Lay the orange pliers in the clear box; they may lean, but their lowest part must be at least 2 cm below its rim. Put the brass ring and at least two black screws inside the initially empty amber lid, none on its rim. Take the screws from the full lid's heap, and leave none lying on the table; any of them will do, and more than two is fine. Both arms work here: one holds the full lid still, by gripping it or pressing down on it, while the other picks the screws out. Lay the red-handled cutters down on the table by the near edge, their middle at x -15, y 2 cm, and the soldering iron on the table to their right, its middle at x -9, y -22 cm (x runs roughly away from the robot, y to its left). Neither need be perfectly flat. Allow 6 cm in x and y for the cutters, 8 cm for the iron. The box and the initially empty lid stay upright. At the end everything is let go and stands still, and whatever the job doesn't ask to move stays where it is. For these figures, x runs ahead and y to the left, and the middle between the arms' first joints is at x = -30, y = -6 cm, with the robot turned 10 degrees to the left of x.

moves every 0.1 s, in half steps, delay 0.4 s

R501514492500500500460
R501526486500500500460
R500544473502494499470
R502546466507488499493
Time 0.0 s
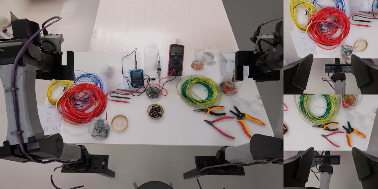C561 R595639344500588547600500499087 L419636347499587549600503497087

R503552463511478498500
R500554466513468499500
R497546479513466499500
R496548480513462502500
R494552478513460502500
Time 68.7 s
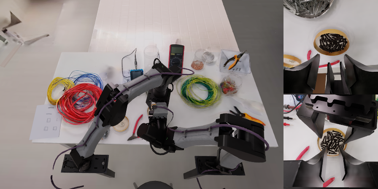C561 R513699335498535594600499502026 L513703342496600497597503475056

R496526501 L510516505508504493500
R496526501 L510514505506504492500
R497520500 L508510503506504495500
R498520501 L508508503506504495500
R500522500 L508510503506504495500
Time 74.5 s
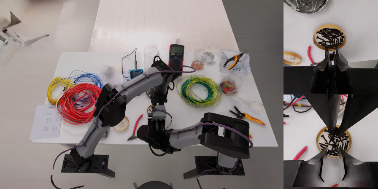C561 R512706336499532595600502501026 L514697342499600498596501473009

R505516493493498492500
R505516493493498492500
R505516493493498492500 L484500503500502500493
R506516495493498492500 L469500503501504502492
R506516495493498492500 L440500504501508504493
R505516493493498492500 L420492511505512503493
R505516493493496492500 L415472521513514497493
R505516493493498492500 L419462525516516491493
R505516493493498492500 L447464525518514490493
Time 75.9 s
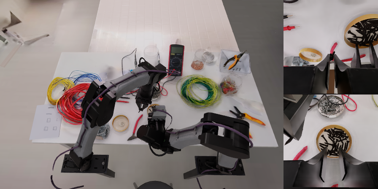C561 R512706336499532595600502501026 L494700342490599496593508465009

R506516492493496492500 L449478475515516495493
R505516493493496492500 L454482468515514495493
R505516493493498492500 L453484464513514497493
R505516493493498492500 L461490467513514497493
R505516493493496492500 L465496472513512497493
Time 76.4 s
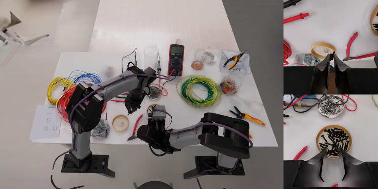C561 R512706336499532595600502501026 L479699336486599498589512455009

R506516492493498492500 L477506483512510495493
R505516493493498492500 L488512489513506494493
R505516493493498492500 L500518500512504492493
R506516495493498492500 L505520503512502492493
R506516495493498492500 L508510506511502491493
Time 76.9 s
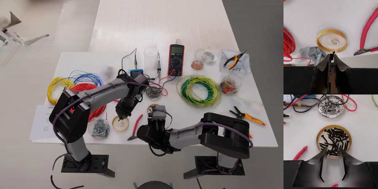C561 R512706336499532595600502501026 L469699328483599500585515450009

R508516493493498492500 L507512505511502491493
R505516493493498492500 L507514505509502492493
R505516493493498492500 L504516502508502493493
R505516493493498492500 L505516503508502493493
R505516493493498492500 L505518503508502493493
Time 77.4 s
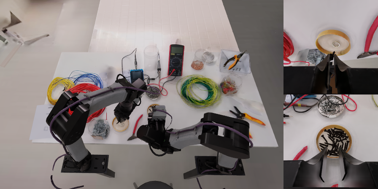C561 R512706336499532595600502501026 L468703327484599502585515449009

R505516493493498492500 L504520502506502495493
R506516495493498492500 L504516502506502495493
R506516495493498492500 L504510502505500496493
R506516495493498492500 L503508500
R505516493493496492500 L503508500
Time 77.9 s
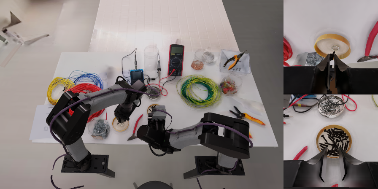C561 R512706336499532595600502501026 L468706327485599503585515449009

R505516493493496492500 L503508500
R505516493493496492500 L503506500
R505516493493496492500 L502506499
R505516493493498492500
R505516493493496492500
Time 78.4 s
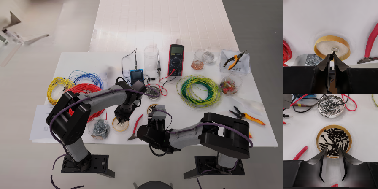C561 R512706336499532595600502501026 L469706327486599504585514449009

R505516493493496492500 L501496502
R505516493493496492500 L501496502
R505516493493496492500 L500496500
R505516493493496492500 L500496500
R505516493493496492500 L500496500
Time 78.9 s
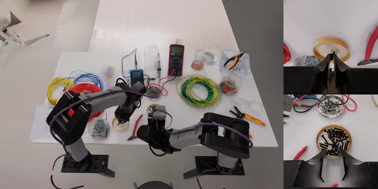C561 R512706336499532595600502501026 L469708327486599505585514449009

R506516492493496492500 L500496500
R505516493493496492500 L500496500
R506516492493496492500 L500496500
R505516493493498492500 L500496500
R506516492493496492500
R505516493493496492500
R505516493493496492500
R505516493493498492500
R505516493493496492500 L500502500
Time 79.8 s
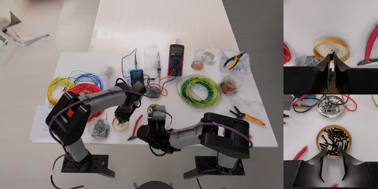C561 R512706336499532595600502501026 L469707327487599506585514449009

R505516493493496492500 L500504500
R505516493493498492500 L500506500500500500514
R505516493493496492500 L500508500500500500507
R506500495493496492500 L500508500500500500513
R506484498493498492500 L503506503502500499506
R506456500493496492500 L505490503502500499505
R507430505495496494500 L507474505
R504406520491500502500 L509454508
R496384535491504514500 L512434508
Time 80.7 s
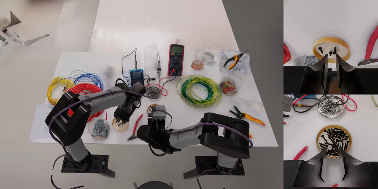C561 R512706336499532595600502501026 L468708327487599505585514449023

R497384558486506520500 L512424511
R504394568480504520500 L505422506
R510422579479504518500 L497436500497496503500
R507438578479500518500 L493450498498494501500
R502446578482498519500 L492460497500490500500
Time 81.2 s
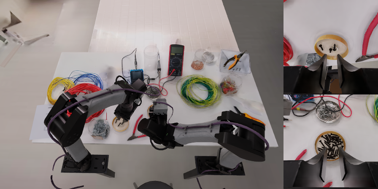C561 R514697339500539592600499501026 L470702329488599507585514449023

R499450581483496520500 L494462502505486496500
R494452585486496520500 L498462507509482492500
R495460586484496519500 L499462511512480490500
R490466559489496515500 L498470510509482492500
R489466560490496516500 L496470514511480491500
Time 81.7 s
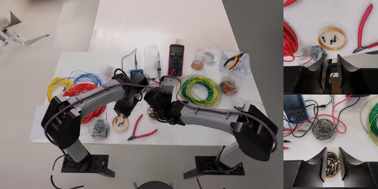C561 R519688355502553585600507494026 L471693329489599508586513450023

R491466569489498518500 L497468515511476488500
R491464582490498519500 L497464518514474485500
R499470591489502520500 L498460523517472483500
R494480585489500520500 L500460524518470481500
R487492577487500519500 L501466526517470483500
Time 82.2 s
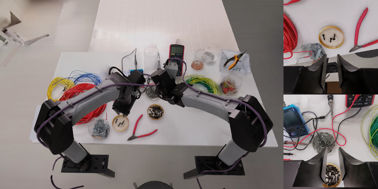C561 R521687369499562578599513491026 L472688330494599514590511459023

R487498570487500519500 L504470526518472484500
R486504563492500518500 L504478523515478487500
R486502557497500515500 L504482523514482488500
R486492544502500514500 L504490520509486492500
R483486539505500512500 L503496519506490495500
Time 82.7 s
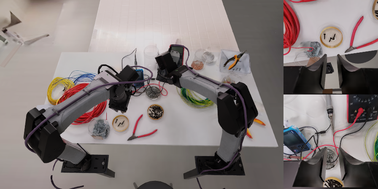C561 R523691387496572569597520485026 L470681332501597523597505475023

R482478540509500511500 L503500519505494496500
R483476544512500511500 L504500517505494496500
R486476544512500511500 L504500517505496496500
R486470544515502511500 L504500517505496496500
R482464547516500510500 L503500516505496496500
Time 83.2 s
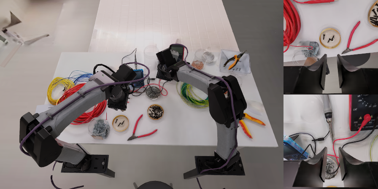C561 R523698392494577564596521484026 L470678332502596526598503481023

R481460548518500511500 L504500510
R481460551518500511500 L502500506
R482464550518502511500
R482460547519502510500
R481456543519500510500
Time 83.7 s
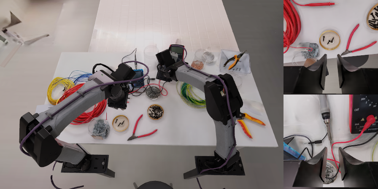C561 R523703393494578562597520483026 L471678334503596528599501483023

R481450543520500511500
R483448541520500511500
R483450541518500511500
R485452537518502511500
R486456533516502510500
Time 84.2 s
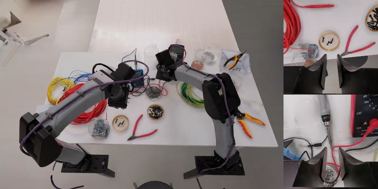C561 R523705394494579562597520483026 L471678335504596529599501484023

R490470522511500506500
R495478512507500505500
R497484505
R500490503
R500492500
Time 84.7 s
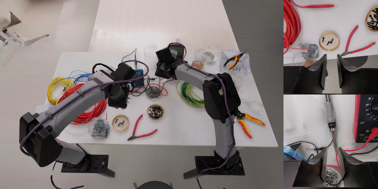C561 R521701398492574566596524485026 L471678335504596529599501484023

R500494497
R500494497
R500494497
R502494499
R500494497
R502494499
R502494499
R502494499
R502494499
R502494499
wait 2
R500504497
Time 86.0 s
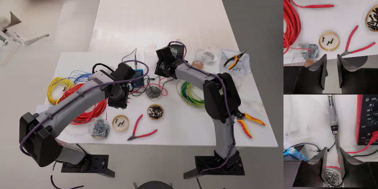C561 R521699400490573568595526485026 L471678335504596529599501484023

R500504497
R500504497
R501512504497498497505
R502518511499496496505
R500526518498494494500
R500532524498494494500
R498544525496494493500
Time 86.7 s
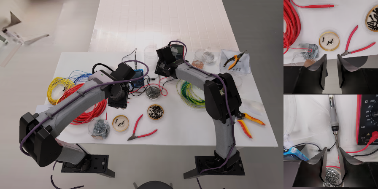C561 R521698400490572568595527485027 L471678335504596529599501484023

R500564518492492491500
R499572511492494491500
R499568508493496492500
R497558508496496495500
R495558510
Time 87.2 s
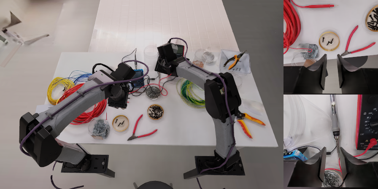C561 R521697403489571570596526488031 L471678335504596529599501484023

R495556507
R498564504495498497500
R500568503493500495500
R500566500493500495500
R502570499493500495500
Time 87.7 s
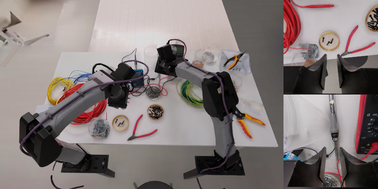C561 R521700404489571569596525490031 L471678335504596529599501484023

R502572499493500495500
R502570496492500497500
R503572495490500495500
R503570492490500495500
R503568492490500495500
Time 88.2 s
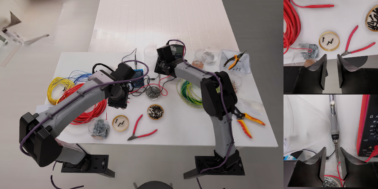C561 R521701405489571570596525490031 L471678335504596529599501484023

R503566492490500495500
R505568490490500495500
R506562489490500495500
R503538492493500495500
R502514499
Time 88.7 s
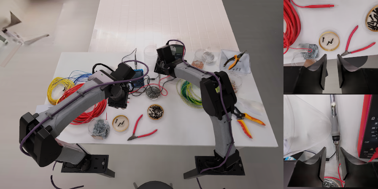C561 R520702406488570570596526490031 L471678335504596529599501484023

R502514496
R502514496
R503514495
R505516493496500498492
R505518493496500498492
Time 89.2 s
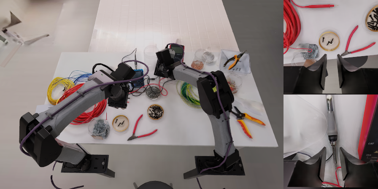C561 R521708405489572568597524490031 L471678335504596529599501484023

R503518492496500498488
R502518490496498498493
R502520490496498498489
R504520489496498498493
R504520489495500497491
